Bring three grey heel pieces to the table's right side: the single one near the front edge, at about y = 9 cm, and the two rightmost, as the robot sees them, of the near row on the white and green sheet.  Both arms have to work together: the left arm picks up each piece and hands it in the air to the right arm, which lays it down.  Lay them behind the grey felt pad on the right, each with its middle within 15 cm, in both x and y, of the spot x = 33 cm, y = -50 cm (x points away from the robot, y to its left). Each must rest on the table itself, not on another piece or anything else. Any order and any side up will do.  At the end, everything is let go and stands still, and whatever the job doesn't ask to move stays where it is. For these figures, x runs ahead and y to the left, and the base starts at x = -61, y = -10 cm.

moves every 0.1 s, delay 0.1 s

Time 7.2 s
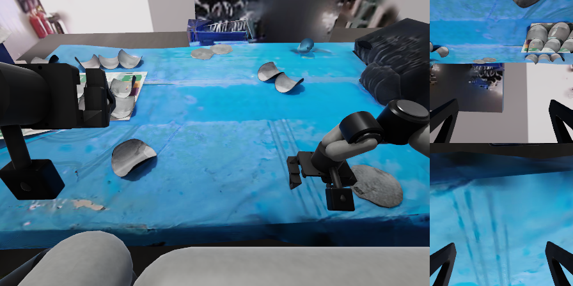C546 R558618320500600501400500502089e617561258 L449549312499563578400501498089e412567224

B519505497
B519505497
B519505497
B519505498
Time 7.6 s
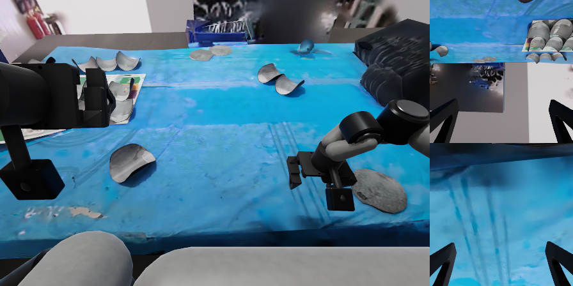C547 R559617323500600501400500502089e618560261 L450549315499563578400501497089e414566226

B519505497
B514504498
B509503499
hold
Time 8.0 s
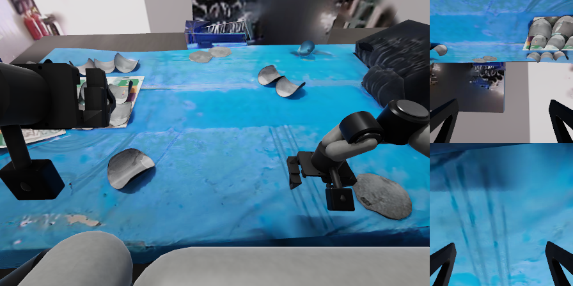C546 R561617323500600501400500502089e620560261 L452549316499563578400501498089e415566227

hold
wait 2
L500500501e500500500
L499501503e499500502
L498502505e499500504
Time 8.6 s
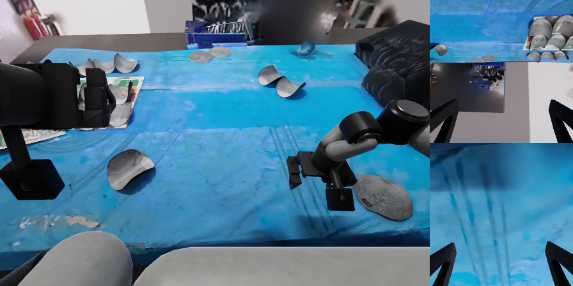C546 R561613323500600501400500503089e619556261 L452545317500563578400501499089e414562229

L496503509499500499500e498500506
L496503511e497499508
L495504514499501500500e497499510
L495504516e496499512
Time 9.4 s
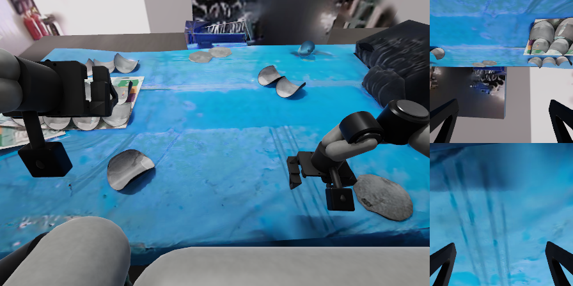C546 R561613323500600501400500503089e619556261 L448550328502566575400503500089e412562236

L496509523497502501500e495495519
L497511524497503502500e495493520
L498512524497503503500e495493519
L499514523497504503500e496493519
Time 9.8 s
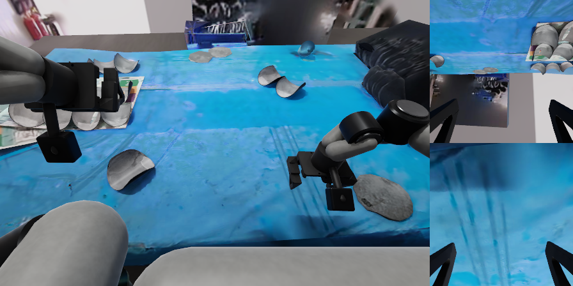C546 R561613323500600501400500503089e619556261 L446556338504570571400502503089e410561243

L501515523497504503500e496492519
L502516522496504504500e496491520
L503518520495505505500e497489520
L503518518496505506500e497488519
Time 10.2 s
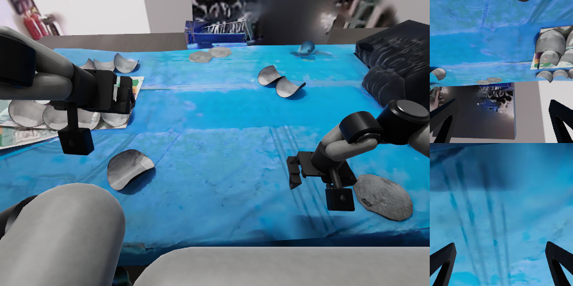C546 R561613323500600501400500503089e619556261 L447565346505575566400498509089e409558251

L504519516496505507500e498488518
L505520513495506507500e499487518
L506520511495507508500e499486517
L504519509495506509500e500485516
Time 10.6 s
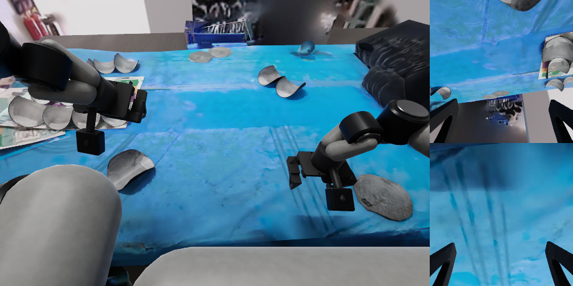C546 R561613323500600501400500503089e619556261 L450577352502581559402489519089e408553259

L504520506495506509500e500485515
L503520504495507509500e501485513
L501520501495507510500e501485512
L500519498495507510500e501484510
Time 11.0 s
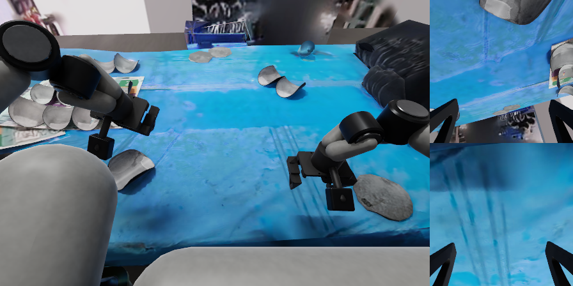C546 R561613323500600501400500503089e619556261 L453587353498586552407480530089e408548264

L500518496495507510500e501484509
L498518494495507511500e502484508
L497517492495507511500e502485506
L495515491496506510500e502485505
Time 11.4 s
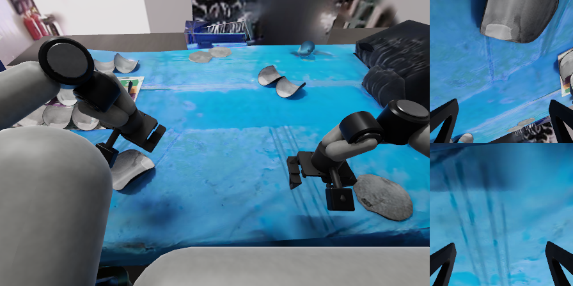C546 R561613323500600501400500503089e619556261 L453595350492588546413471540089e409544267

L494513490496506510500e502485503
L493513489496506510500e502486503
L493511489496506509500e502487502
L491510490496505509500e502488501
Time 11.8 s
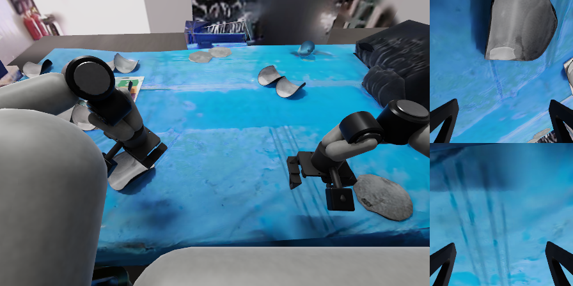C546 R561613323500600501400500503089e619556261 L452602345484590541421463550089e410539269

L490509489497505508500e502488500
L492507490497505507500e501489499
L492506489497504507500e501490499
L495504491498504506500e502492500
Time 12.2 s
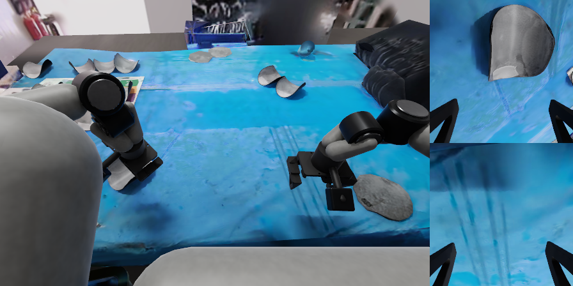C546 R561613323500600501400500503089e619556261 L450607340477590537429459558089e410535269

L493503494499503505500e501494499
L495503494498503504500e501495499
L495502495499502503500e501495499
L496500498e500497499
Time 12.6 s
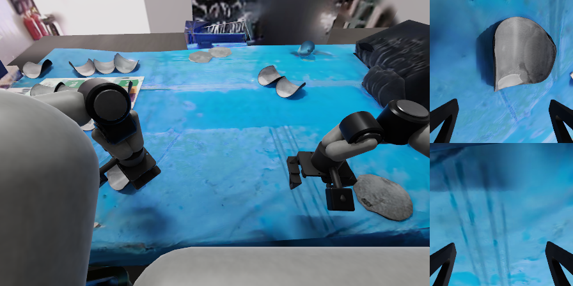C546 R561613323500600501400500503089e619556261 L448609337474589536435456562089e411533269

L497499500e500498499
hold
hold
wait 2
L500509500501500502473
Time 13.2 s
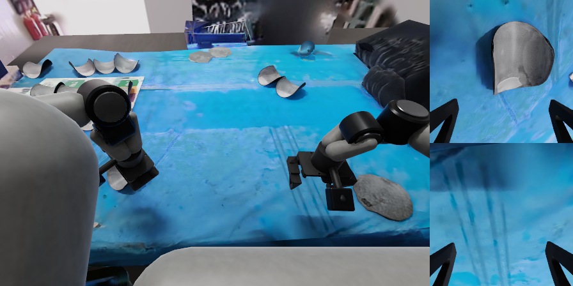C546 R561613323500600501400500503089e619556261 L447609337473589536435455562089e411533269

L501519500502500503473
L500532505503500503460
L497541508504500504472e506522508
L494539509502500503484e506518508
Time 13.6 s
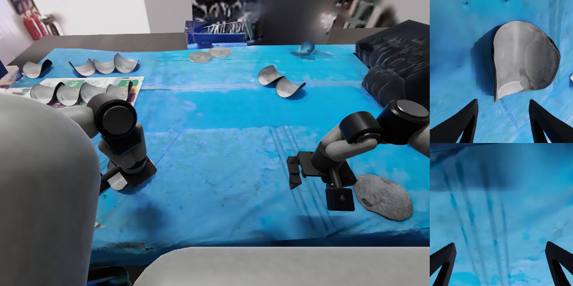C546 R561613323500600501400500503089e619556261 L446619338468586541438449560034e412538270

L494529511
L494516517502500500493
L496518508500499499493
L500512502499500499475
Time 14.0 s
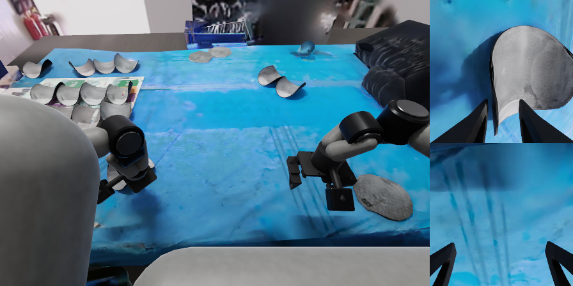C546 R561613323500600501400500503089e619556261 L443628342467585542439447559026e413543272

L501505501499500499479e502498503
L502502500500500499491e501496502
hold
hold
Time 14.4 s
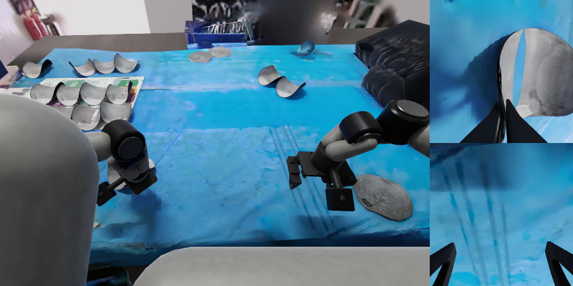C546 R561613323500600501400500503089e619556261 L443629343468585542439448559005e414543272

hold
L500501499499500500506
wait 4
R494491504499502501500 L501490501
R488482508498503503500 L503480503
R479471515494509509490e497483519 L509463507
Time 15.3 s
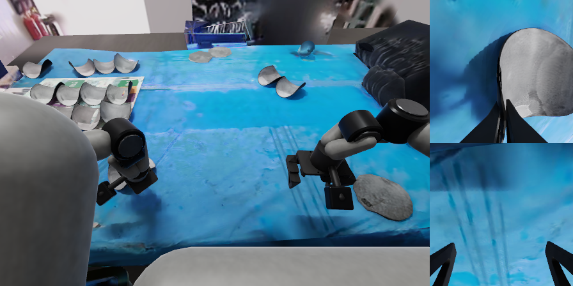C546 R559611324498600500400498504089e619555263 L444628342468586540438449560005e414542273

R476466520491515513490e497478521 L516450511
R473464525490518516488 L530455512507506508500
R469465526491518517494 L543467510511512515500e520485528
R465474522489518517491e491497519 L556483503511517518500e529488535
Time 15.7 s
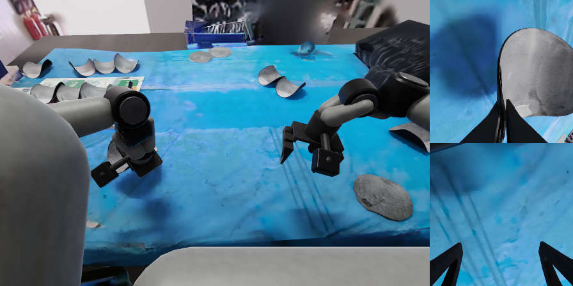C546 R548597333476596489407480530072e616551271 L454612344462580547448440561005e418536280

R464478521488518517495e490494519 L552485507513517519500
R465477526489518517491 L550481515516517519500
R463477528489518517494 L553486507513516519500e553479540
R460482526488518518490 L554487506513516519500e569464540
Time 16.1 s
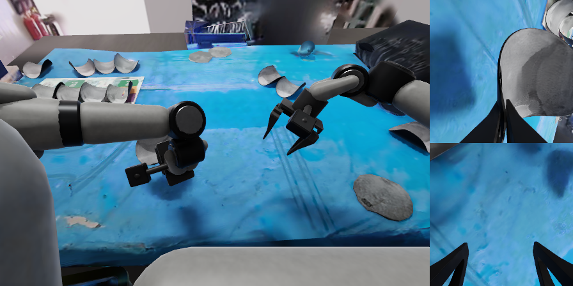C546 R535589342451585483424467556061e612552277 L473610344455560566481421559005e435530293

R459485525488518518494e486507516 L555482510515518520500
R460486525488518518491e486506516 L550481512512514514500
R462484527489518517494 L543485508508509508500e563474511
R462483527489517517490 L523491505504504503500e537482503
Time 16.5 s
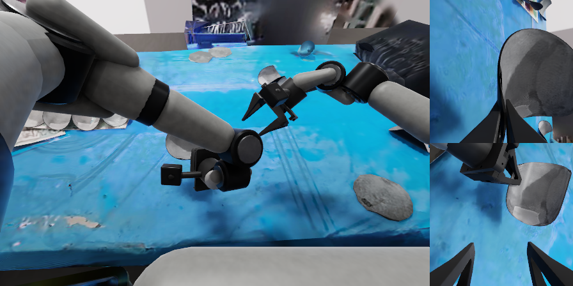C546 R520584352427567486451464579048e606557283 L491605346458541581507412548005e459519303

R460484527489517517494 L508497502502502501500
R466488522492512512493 L500499501
R471491517496506506500 L498500501e513488497
R484496509498502503500 Le513488497
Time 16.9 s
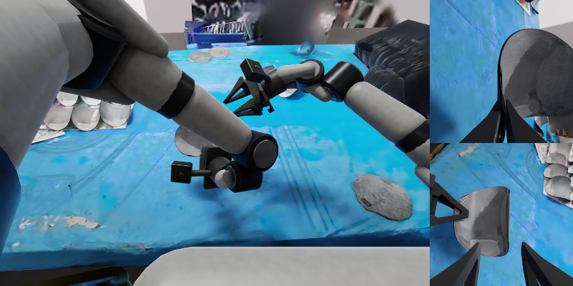C546 R508580360416554492470466589039e601561288 L492605346458540582509412547005e466516304

R493495504 L502496502
R499498502 L502498501
R501500502 L499501499
L498501499
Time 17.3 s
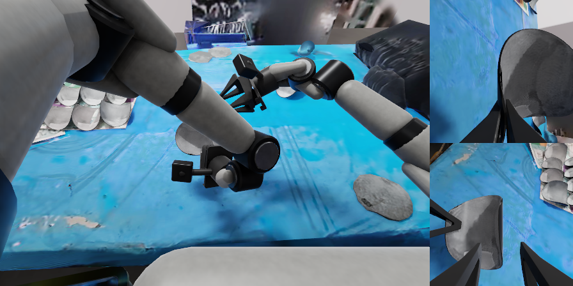C546 R505578361415552492471467590038e598562290 L493604346459539582509412546005e469513303

L498501499
hold
hold
hold
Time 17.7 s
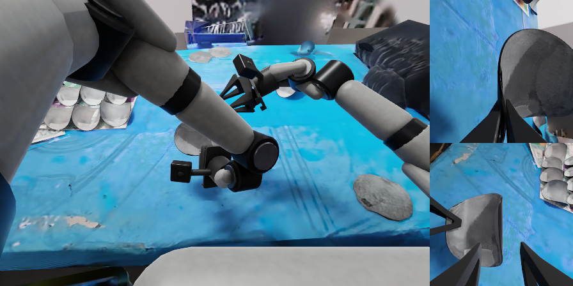C546 R505579361415552492471467590038e598562290 L493604346459539582509412546005e469513303

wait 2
B505502495
B509504490
B514505487
B517506485
B518507484
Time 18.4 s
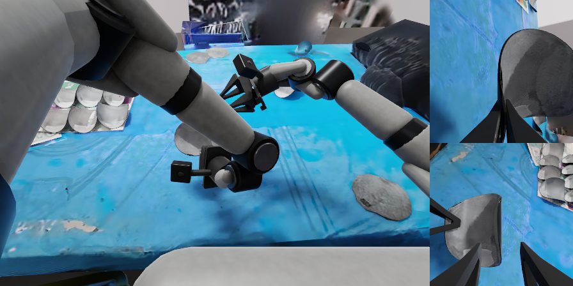C546 R505579362415552493472467590038e598562290 L493604347459539582509412546005e469513304

B518507484
B518507484
B518507484
B517507485
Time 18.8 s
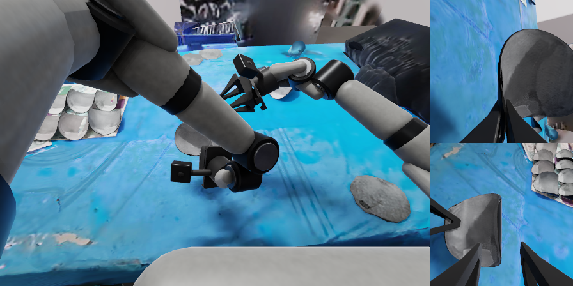C546 R505583361415552491471467590038e599567290 L493609345458539582508412546005e470517302

B517507485
B517507484
B518507484
B518507484
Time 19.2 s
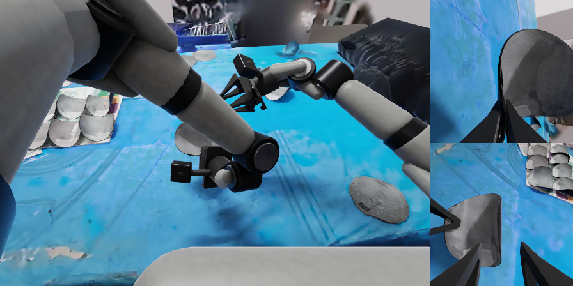C546 R505576362415552491470467589038e599559292 L493601346457539582508412546005e470510303

B518507484
B518507484
B518507485
B518507484
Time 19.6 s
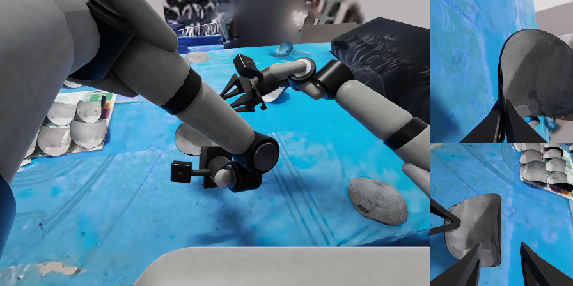C546 R503576364415552492472467590038e596560292 L491602349459539582509412546005e467510305

B517507484
B517507484
B517508484
B517508484
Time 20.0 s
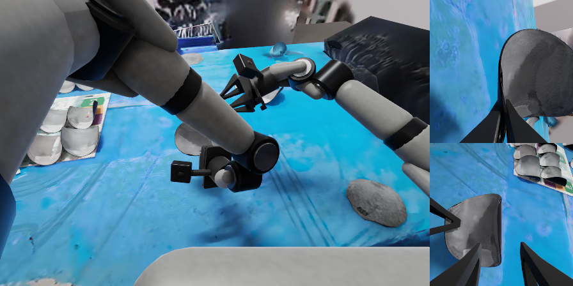C545 R502577363415552492472467590038e595561291 L490603348459539582509412546005e466512305

B518508484
B518507484
B518507484
B518507485
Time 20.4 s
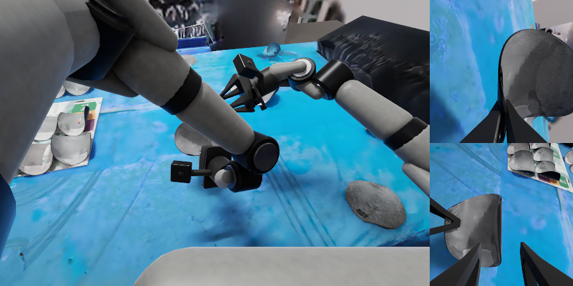C546 R508582357415552493473467590038e600565284 L495608342460539583509412546005e471516299

B518507485
B517507485
B517507484
B517507484
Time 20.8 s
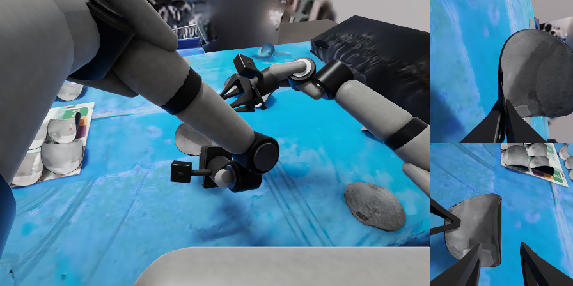C546 R504581363415552492471467590038e597565292 L492607348458539582508412546005e468515304

B517507484
B518507484
B518507484
B518507484
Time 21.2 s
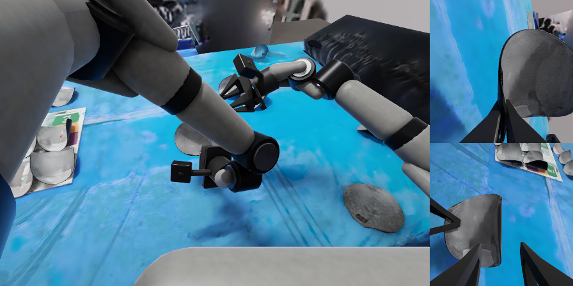C546 R504581360415552492472467590038e597565288 L492607345459539582509412546005e468515302

B518507485
B513505489
B508503494
hold
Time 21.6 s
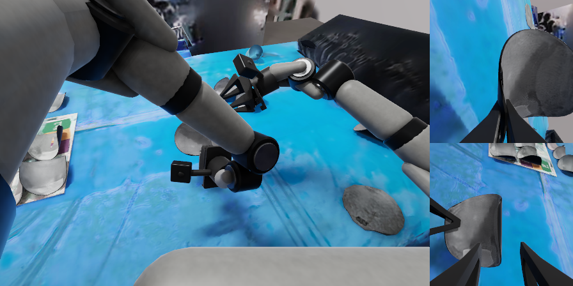C546 R503581364415552491470467589038e597565293 L491607348457539582508412546005e468515304

hold
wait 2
R493506499
R486512498499500499500
R476520496497500498500
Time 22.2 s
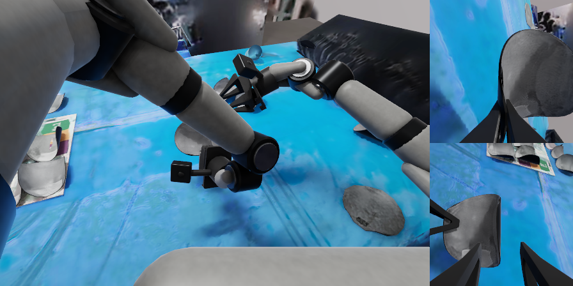C546 R502582364415552491471466590038e596565293 L491607348457539582508412546005e468515304

R470524495496500498500
R472520497
R476516499
R483513500500500501488
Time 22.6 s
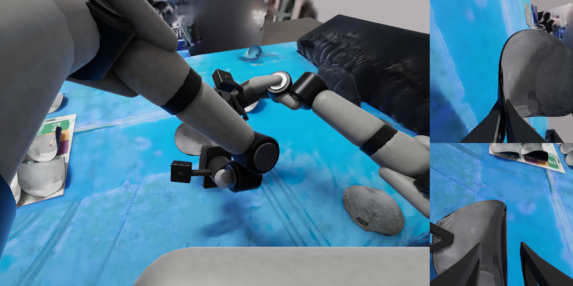C546 R491590362416553490470470591038e590569296 L491607348457539582508412546005e468515304

R485512498500500500488
R492508498500500500473
R496503498500499500481
R499501500500500500492
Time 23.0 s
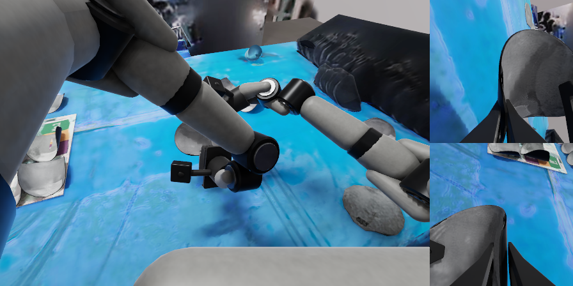C546 R487593362416553490470470591004e588571297 L491607348457539582508412546005e468515304

hold
hold
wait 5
L500501500500500500518
L500501500500500501518
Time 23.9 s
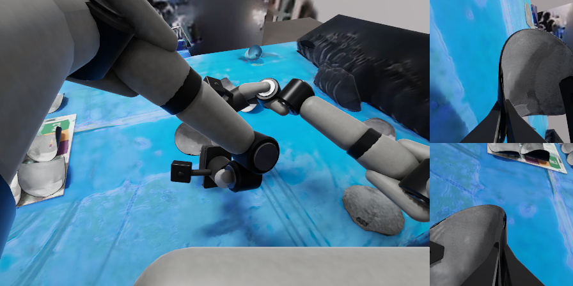C546 R487594362416553490470470591004e587571297 L491607348457539582508412546010e468515304

L500500500500500500512
hold
hold
hold
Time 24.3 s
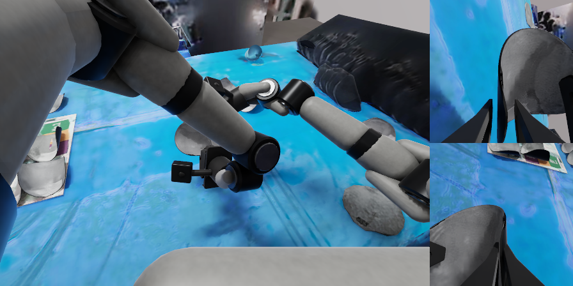C546 R487594362416553490470470591004e587571297 L492607348457539582508412547021e469515304

hold
L503496492500500500516
L508492483500500500516
R511501504 L500488474500499499510e511476490
R522503508 L490486472501498498500e507470485
